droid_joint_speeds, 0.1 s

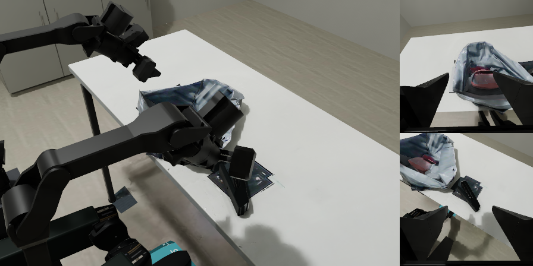R joints -7 96 99 -58 -19 -33, 425 -247 182, 57 25 -78, 51 -86 9, 86. L joints -14 104 108 -46 -13 -6, 494 164 212, 75 3 -66, -1 -100 -6, 86. Camera 58 -688 742, 45 62 -64, 81 -59 0

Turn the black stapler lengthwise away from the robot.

[0.01, 0.15, 0.08, -0.03, -0.02, -0.20, 0.00, -0.06, 0.25, 0.26, -0.06, -0.08, -0.04, 0.00]
